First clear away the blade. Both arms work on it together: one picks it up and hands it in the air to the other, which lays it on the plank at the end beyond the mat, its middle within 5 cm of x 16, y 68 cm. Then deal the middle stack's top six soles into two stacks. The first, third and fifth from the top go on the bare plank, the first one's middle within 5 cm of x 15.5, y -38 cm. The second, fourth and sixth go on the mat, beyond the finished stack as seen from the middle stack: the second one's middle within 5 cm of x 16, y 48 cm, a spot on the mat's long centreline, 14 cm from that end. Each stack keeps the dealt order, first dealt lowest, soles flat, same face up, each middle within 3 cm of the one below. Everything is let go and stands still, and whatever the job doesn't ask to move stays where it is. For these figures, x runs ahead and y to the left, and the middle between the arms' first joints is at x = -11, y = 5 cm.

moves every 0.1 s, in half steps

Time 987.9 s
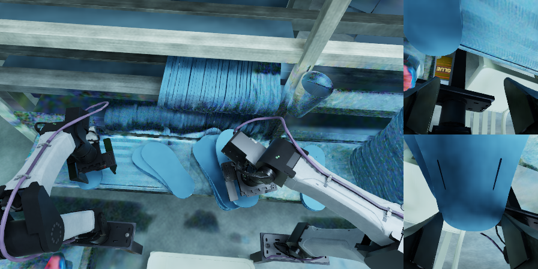C560 R543671302492598519598504522078 L427693322498600508594499534087

R606508475493506491490 L574486454492488501500
R606512473493504491490 L572486454492488501500
R604512471493502493490 L572484456492486503500
R600514471491502493490 L566484461492486505500
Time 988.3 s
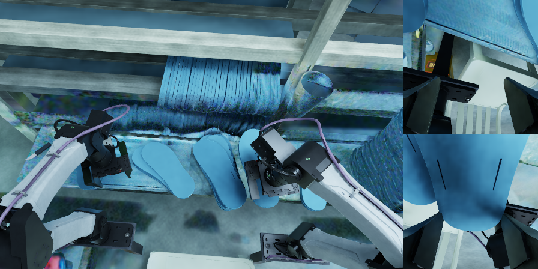C560 R558671302495598520599503513078 L441690317500600507594498534087

R598518474491502493490 L567480465494484505500
R596524476491502493490 L568474473499484506500
R590526476491500495490 L566472479500484504500
R586530479491500495490 L568470481502484504500
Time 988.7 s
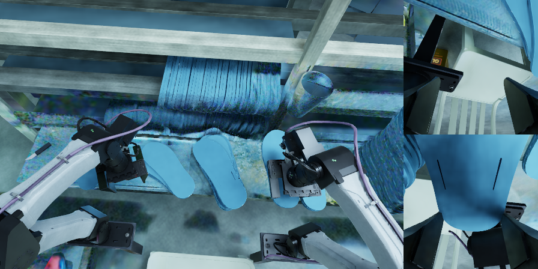C560 R573673302499598520600501502078 L454686313500600507594498534087

R585534483492500497490 L568472479501484506500
R577536486492500499490 L566476479501486508500
R574542494494500501490 L566480481499484508500
R569546503498500502490 L564482481499484510500
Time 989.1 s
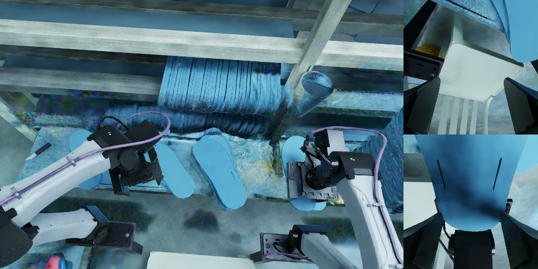C560 R587677300502599516600500491078 L466681309500600509593497535087

R563548509500500502490 L563482483499484510500
R562554518500500500490 L567482485501486510500
R561560522502498500490 L569484485501486510500
R557562524502500502490 L565486485501488510500
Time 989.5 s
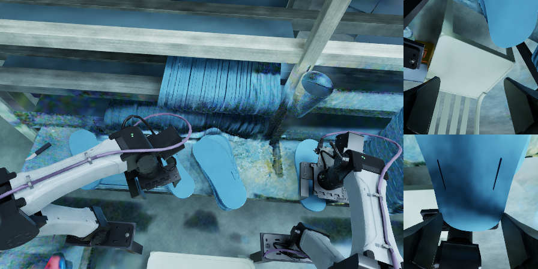C560 R598684302503599514599500483078 L479677305500600510593497537087

R553568527 L567488485501488510500
R549574529504496502490 L569492485501488510500
R545574527506496499490 L565494485503490512500
R535566524506494499490 L569500487503490512500
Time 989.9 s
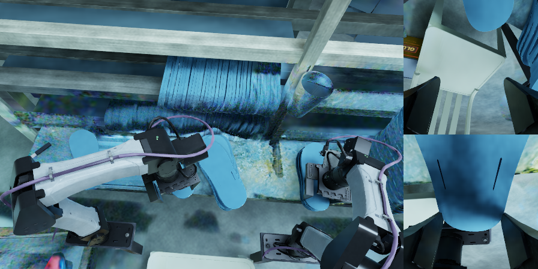C560 R606694305502599513598500480078 L492674302499599511592496539087

R527556525508492499490 L569502487503490512500
R520550522506492499490 L567504489503492512500
R511536513504494500490 L569508489503492512500
R502524504 L569510489503494512500
